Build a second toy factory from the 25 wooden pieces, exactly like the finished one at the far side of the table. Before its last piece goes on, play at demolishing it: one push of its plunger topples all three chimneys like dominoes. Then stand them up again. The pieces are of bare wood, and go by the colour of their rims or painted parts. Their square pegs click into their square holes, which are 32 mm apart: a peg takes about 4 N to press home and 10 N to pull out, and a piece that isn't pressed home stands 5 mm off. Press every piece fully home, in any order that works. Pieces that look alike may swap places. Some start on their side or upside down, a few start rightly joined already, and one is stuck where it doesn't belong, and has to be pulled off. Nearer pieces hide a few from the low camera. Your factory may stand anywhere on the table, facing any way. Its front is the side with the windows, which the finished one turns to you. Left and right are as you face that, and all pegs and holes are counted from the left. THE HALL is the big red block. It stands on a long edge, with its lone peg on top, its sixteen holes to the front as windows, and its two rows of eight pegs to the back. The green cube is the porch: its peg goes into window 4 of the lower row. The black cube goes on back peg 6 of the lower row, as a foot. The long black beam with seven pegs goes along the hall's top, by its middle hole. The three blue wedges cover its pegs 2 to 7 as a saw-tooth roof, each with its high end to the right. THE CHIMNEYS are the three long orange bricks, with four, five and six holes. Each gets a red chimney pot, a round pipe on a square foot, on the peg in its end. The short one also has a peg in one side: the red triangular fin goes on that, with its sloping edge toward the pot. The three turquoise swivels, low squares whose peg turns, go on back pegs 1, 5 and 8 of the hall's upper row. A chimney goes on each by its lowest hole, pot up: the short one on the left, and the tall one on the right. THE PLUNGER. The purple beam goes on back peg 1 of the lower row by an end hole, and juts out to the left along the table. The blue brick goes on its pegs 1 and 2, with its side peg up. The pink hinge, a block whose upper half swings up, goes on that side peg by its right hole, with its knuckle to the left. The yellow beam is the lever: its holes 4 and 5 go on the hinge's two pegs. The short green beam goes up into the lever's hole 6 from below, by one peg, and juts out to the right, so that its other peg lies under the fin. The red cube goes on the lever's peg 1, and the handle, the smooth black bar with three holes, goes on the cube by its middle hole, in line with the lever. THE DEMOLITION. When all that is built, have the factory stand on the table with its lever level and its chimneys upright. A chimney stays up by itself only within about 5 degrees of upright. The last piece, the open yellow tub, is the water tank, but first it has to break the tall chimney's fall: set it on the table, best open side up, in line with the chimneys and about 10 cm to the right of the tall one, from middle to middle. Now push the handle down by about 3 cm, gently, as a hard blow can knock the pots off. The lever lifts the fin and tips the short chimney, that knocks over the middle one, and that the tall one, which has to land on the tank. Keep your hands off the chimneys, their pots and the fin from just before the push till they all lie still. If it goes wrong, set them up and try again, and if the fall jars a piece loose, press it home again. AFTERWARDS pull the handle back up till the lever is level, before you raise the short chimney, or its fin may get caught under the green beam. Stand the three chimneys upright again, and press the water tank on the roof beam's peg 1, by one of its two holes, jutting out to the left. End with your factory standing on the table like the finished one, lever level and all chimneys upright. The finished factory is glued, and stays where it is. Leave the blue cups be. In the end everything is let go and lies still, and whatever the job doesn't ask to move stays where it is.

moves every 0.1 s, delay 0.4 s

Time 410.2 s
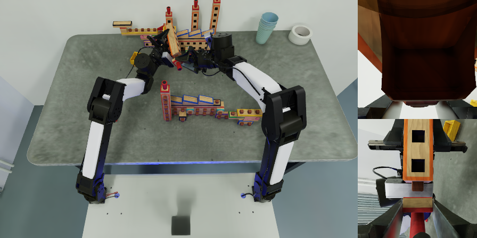C561 R496652400411534530540590517031 L489650440548466581540590515032

R499496502 L500496500
R498496504 L500497500
R498496505 L500498500
R498496506
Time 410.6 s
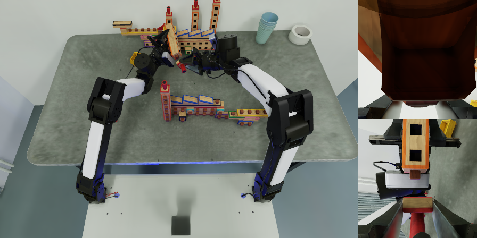C561 R500652398412536530542589517031 L489650440548466581540590515032

R497496506
R498497503
R499497500
R499497498
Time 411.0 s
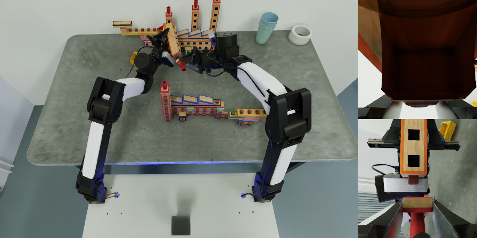C561 R500651400412536530542589518032 L489649440548465581540590515032

R499497498
R499497498
R499497498
R499498499
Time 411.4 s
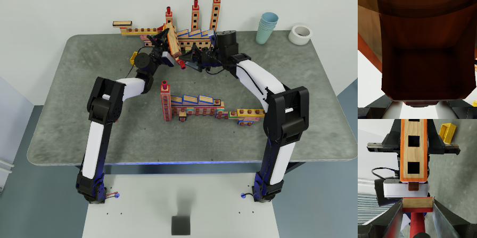C561 R499651401411536530542589517032 L489649440548465581540590515032

R499498499
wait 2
R498499499
R497499498
R496500497
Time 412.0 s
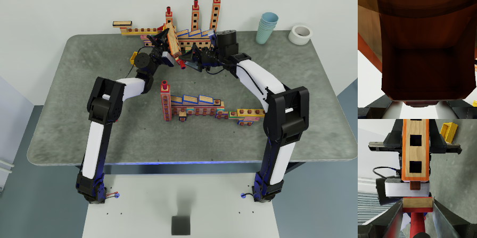C561 R499651401411535529541589518032 L489649440548465581540590515032

R495500497
R495500501501504500490
R496500505501507501490
R497500507500508501490
R499499505500505501490
R500500502
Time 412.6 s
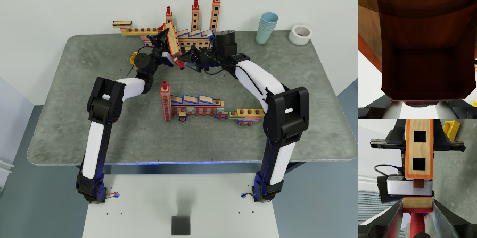C561 R498650400411535529541589518032 L489649440548465581540590515032

hold
R500501501
R500500503
R500500503
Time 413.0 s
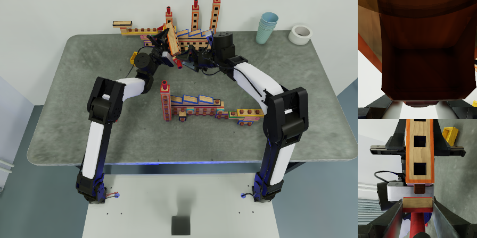C561 R497650402412534534541589517031 L489649440548465581540590515032

R499500504
R499500505
R499502505
R499503504
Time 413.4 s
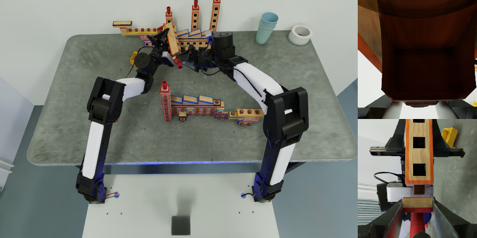C561 R497650402413534535541590516031 L489649440548465581540590515032

R499503503
R499502503
R500501502
R500501502
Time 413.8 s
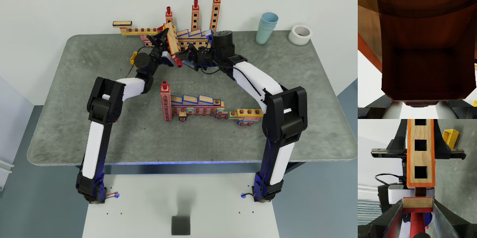C561 R496650403413534535541590517031 L488649440547465581540590516032

R500501502
R500501502
hold
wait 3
R500499503 L502499498501501500490
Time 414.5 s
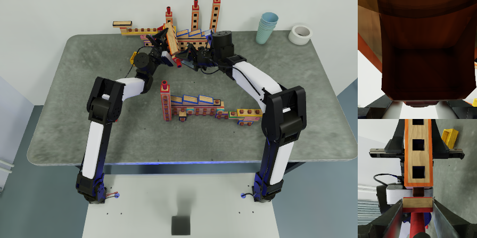C561 R496650403413534535541590516031 L488649440547465581540590516032

R500498505501501500490 L504499497
R501498505 L503500498
R501498506 L502501499
R502497508502502500490 L504501498500502501490
R504497509503503500490 L507501496
R505496509503504500490 L508500495501503501490
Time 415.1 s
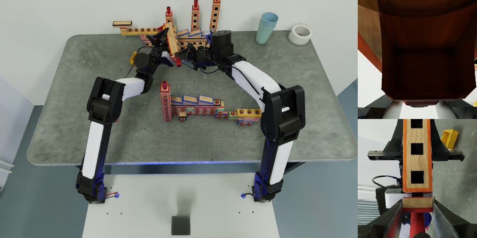C561 R496650404413534535541590516031 L488648440547464580540590516032

R505497509503504500490 L510500494501504501490
R505497509503504500490 L512500493501505501490
R505497510503504500490 L512500493501505501490
R505496512503504500490 L513500493501505502490
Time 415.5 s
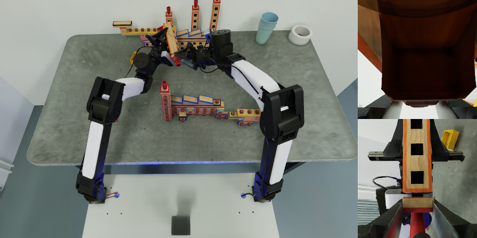C561 R495650405412534534541590516031 L488648440546464581540590517032

R506495514504505499490 L514499492502506502490
R508495515505506499490 L516499491502506502490
R508495514505506499490 L516499490502506501490
R508495514505506499490 L518500489502507502490
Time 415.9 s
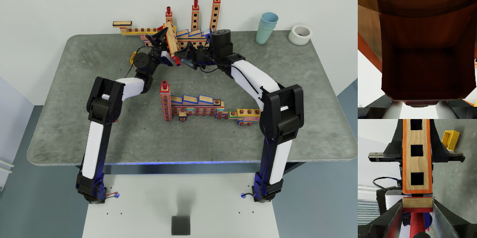C561 R495650405412533535540590516031 L488648440546464581541590517032

R508495514504506499490 L520499488502508502490
R509495516505507499490 L521499487503509502490
R510494517505508499490 L523498485503509502490
R512493519506509499490 L525498484503510502490
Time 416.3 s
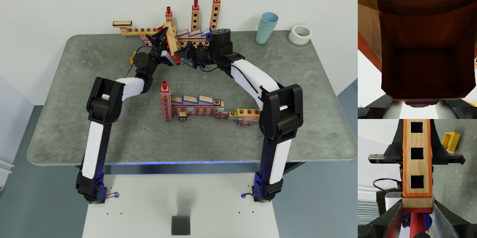C561 R495650406412533535540590517031 L488648440547464581541590517032

R512493521507510499490 L526497483504511502490
R513492522507510499490 L526498483504511503490
R500500500500500500490 L500500500500500500490
hold
L502500499
L502500499
R499500499499499500490 L500501500
R498501496498498500490 L498501501500499500490
R497502493498497500490 L497501502499498500490
R498503493497498500490 L497501502
R498503494497498500490 L494502503
R498503494497498500490 L492502505499496499490
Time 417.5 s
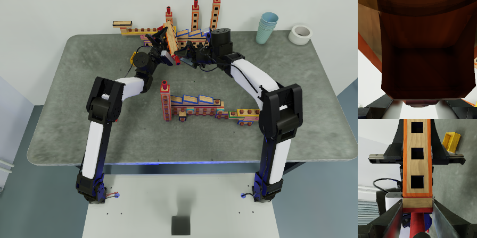C561 R495650406412533535540590517031 L488648440546464581541590517032

R498503494498498500490 L493502504499496499490
R497503494498498500490 L494502504499497499490
R497503494498498500490 L494502504499497499490
R498503494498498500490 L494502504499497499490
R498503494498498500490 L494502504499497499490
R498503495498498501490 L494502504499497499490
R498502495498498501490 L494502504499497499490
R500500500500500500490 L500500500500500500490
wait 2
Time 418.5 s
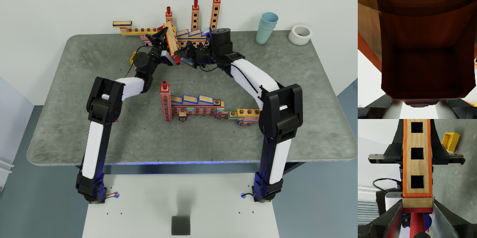C561 R495650406412533535541590517031 L488648440547464581541590516032

hold
R500500500500500500524 L492506498495498506490
R500500500500500500524 L484512495490495512490
R511491496501500500520 L478515494488493516490
R526481498503503500500 L483515491488495517490
R530471496504503500500 L488518490488498516490
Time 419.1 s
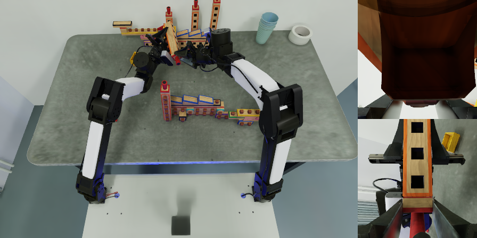C561 R495650406412534534541590516032 L488648440547466581540590515032

R525466496504502499500 L490518490488498516490
R516474498503501499500 L496513491491500512490
R510485502503501499500 L492513491490499512490
R505494504503502499500 L489515489489498514490
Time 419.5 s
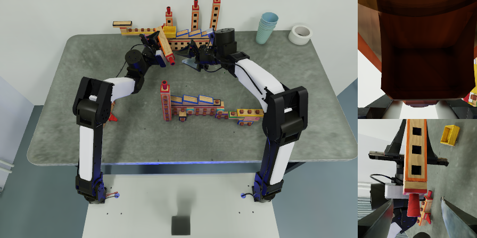C561 R499647402412534532540591514054 L477653439541486590523597505032

R504496505503502499500 L486516489487498516490
R503495506503502500500 L486517489487498516490
R503495506503502500500 L486518488486498516490
R503495506504502500500 L486519487486498516490
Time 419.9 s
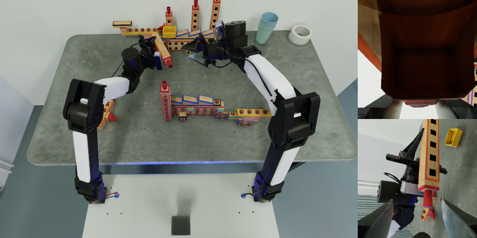C561 R504640400411534532540591515054 L472658436537505593508599491032

R503496505503502499500 L486518487486498516490
R502498504502502499500 L486516488486498516490
R502499502 L486515489487498516490
L486515489487498515490
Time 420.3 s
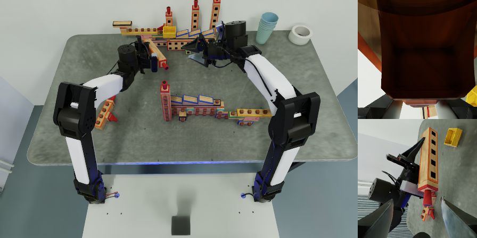C561 R504640400411534532540591515054 L464664433526528593490596474032

L486515488486498515490
L485515488486498515490
L485515488486497515490
L485517488486497514490
